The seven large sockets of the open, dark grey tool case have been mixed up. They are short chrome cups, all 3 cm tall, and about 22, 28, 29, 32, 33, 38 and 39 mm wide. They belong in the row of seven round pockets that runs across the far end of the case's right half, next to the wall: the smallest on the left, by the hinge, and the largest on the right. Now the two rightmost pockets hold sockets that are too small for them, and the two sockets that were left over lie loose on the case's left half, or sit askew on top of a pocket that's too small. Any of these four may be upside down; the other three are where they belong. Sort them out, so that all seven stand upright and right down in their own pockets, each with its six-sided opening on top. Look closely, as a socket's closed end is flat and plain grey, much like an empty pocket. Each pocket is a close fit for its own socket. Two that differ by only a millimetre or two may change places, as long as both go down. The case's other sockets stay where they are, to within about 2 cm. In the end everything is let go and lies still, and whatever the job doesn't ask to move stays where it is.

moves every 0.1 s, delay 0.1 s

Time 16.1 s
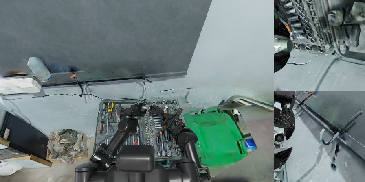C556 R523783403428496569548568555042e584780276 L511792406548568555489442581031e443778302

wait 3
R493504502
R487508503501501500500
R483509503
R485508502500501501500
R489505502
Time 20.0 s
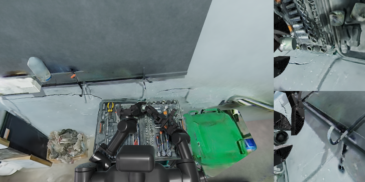C556 R514789406429494570549568555031e579782279 L510790404549567555489442581047e441778302

R509510512497504493490 L485485488503505506500
R512512517495507486490 L486489489504510511500
R515509520495507483490 L479493491505511513500
R517509522495507483490 L474493491505511513500e455483509
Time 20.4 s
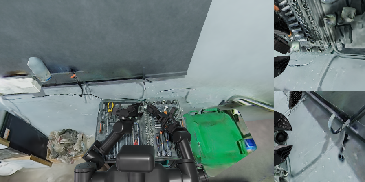C556 R519794412434508575561564547031e580781281 L504785399547570554502439579047e429775304

R518509524495506483490 L469496491504511513500e451480508
R517510524495505483490 L467496493505511513500
R517511524494505483490 L467499492504511513500
R517512524494505483490 L465500493503511513500
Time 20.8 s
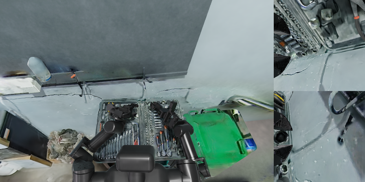C556 R527800421446530579579550535031e583778289 L492784396543575551526436572047e412768306

R517511524494504483490 L465499494503511512500
R517512524493504483490 L464500495504511512500e461474495
R516512523492504482490 L463501494503512512500e461471495
R515512522492503483490 L463502494503512513500
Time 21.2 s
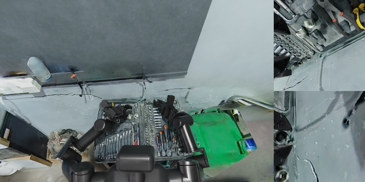C556 R535806430463551577592531524031e583773301 L478784393538579548549439562047e398761304

R505505514496501491490 L478501498502506508500
R504506511496501492490 L480502499501505506500
R506512509494502489490 L478503497501508507500
R505508510495502490490 L474502499501507508500e481479495
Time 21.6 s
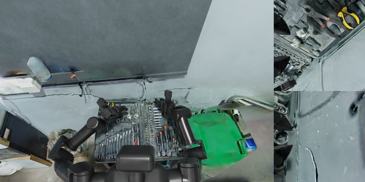C556 R540810435475563573597517518031e580769311 L469785391535582546563444553047e390754302

R501503506497500495490 L485500500501503504500e487484498
R500504503497500495490 L488501499501503503500
R500505502497501494490 L488503497500504504500
R498503501497500495490 L486502499500503504500
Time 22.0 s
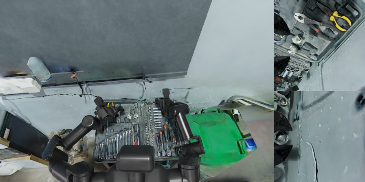C556 R542813438483569570598509516031e577765317 L463785391533583545571447547047e385748301

R499503501497500496490 L489502500500503503500
R501503502498500496490 L490502500500502503500
R499503501498500497490 L490502499500502503500
R499503500498500496490 L490502499500502503500
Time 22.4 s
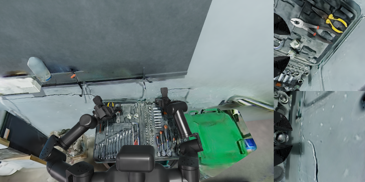C556 R542814438487573568599504515031e575763320 L459785390531584544575450543047e383746301

R499503501498500496490 L491502500500502502500
R498502500 L494501500e495492499
R499500500 L496501500e496494499
L497501500
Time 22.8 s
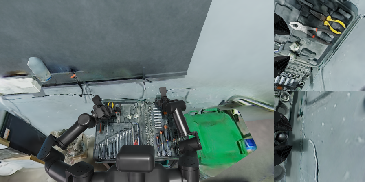C556 R542815438490574566599500515031e574762322 L457786390531585543577451541047e381744300

hold
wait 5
R500505501
R501509502
R500507501
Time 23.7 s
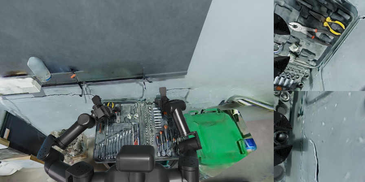C556 R542816439490574566599500515031e573762322 L457786390530585543577452542047e381743300

R500505500
R499505501
R499507501
R499507501
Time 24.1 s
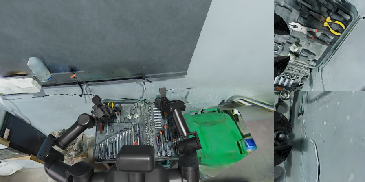C556 R542818439490574566599500515031e573762322 L457786390530585543577452542047e381743300

R499507502
R499507502
R499505501
R500502500
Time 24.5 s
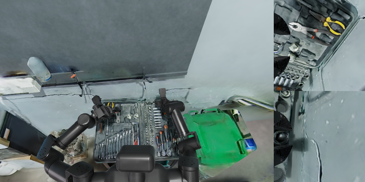C556 R542821440490575566599500515031e572762322 L457786390530585543577452542047e381743300

hold
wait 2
R500502500
R500504500
R500505499500501500514
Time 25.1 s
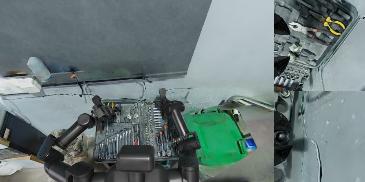C556 R542821440490574566599500515031e572763322 L457786390530585543577452542047e381743300

R500503499500500500505
hold
hold
R502502499
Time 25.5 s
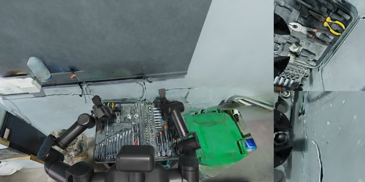C556 R541822440489574566599500515036e572763322 L457786390530585543577452542047e381743300

R502502499
R502497499 L505506502501505504505
R501492499 L510512503501509508505
R501483500 L514514503501511509500
R501475502 L513514504501511508500
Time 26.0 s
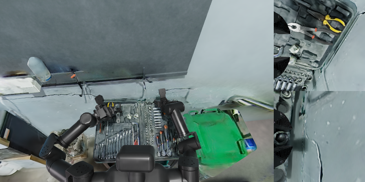C556 R542820439490575566599500516036e573763321 L459789391528587542584457534051e383744303

R500472497504500508513 L512514505501511508500
R499473491508498515513 L511514505501511509500
R504479480508498515510 L511513505500510508500
R502477475508498514500 L511513504500510507500
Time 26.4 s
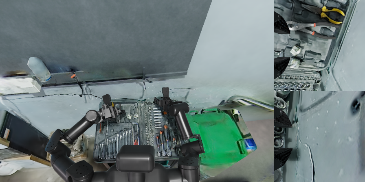C556 R541809437479567571598512518046e578765316 L464795392524589539592467519051e389744309

R500482481506498510500 L507509504500507505500
R502483481505498510500 L507508503500507505500
R499477477506497514500 L508510505501508506500e510493514
R503483481504498510500 L508509503501507505500e508493512
